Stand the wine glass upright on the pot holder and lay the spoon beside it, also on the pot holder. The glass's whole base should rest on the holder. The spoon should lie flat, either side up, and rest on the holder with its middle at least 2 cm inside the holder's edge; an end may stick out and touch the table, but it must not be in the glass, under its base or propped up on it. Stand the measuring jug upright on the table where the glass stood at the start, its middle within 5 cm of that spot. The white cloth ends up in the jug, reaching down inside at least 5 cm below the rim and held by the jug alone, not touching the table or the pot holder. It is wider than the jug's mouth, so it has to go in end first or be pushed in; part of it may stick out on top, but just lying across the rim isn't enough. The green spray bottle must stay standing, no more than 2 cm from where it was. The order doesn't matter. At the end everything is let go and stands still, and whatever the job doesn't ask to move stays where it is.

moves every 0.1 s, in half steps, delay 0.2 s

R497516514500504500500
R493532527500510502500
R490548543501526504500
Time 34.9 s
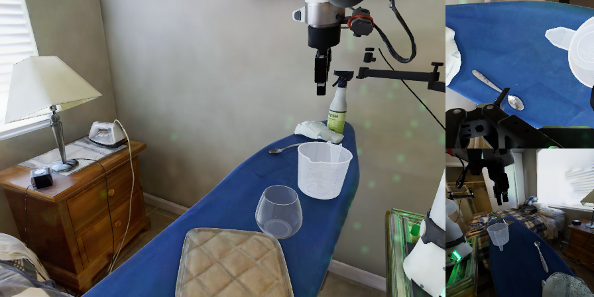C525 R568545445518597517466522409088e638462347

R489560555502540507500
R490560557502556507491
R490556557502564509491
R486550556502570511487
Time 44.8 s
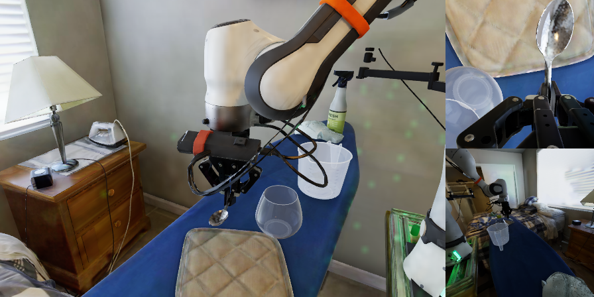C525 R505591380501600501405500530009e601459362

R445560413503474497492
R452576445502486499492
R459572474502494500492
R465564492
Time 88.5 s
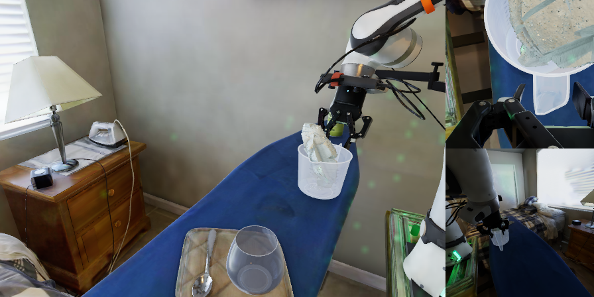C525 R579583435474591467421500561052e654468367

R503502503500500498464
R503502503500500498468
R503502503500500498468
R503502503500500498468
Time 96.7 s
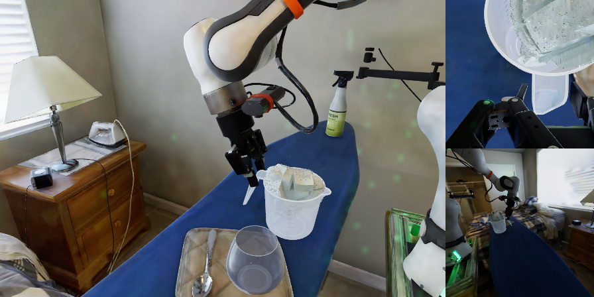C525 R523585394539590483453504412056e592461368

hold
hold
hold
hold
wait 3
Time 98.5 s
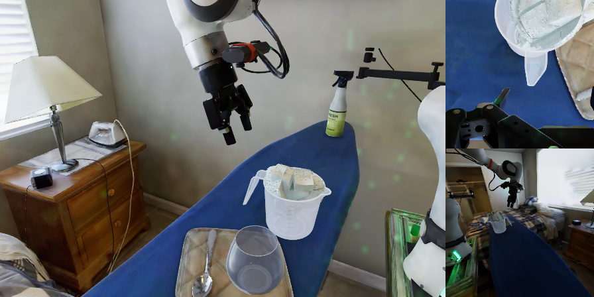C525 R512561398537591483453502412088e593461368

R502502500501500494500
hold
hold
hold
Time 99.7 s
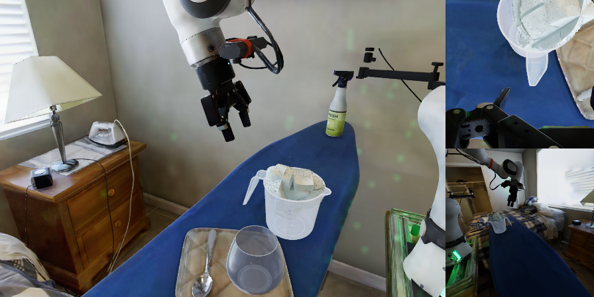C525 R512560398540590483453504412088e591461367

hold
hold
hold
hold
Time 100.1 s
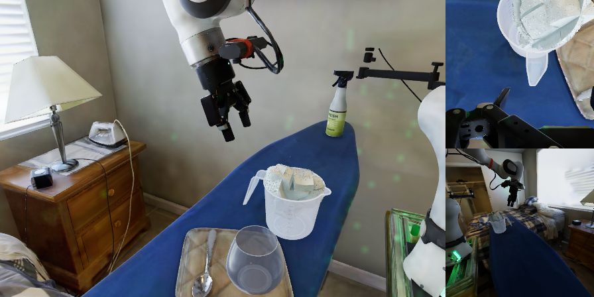C525 R512560398540590483453504412088e591461367

hold
hold
hold
hold
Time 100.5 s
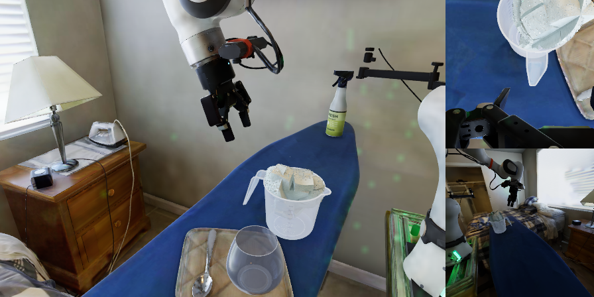C525 R512560398540590483453504412088e591461367

done
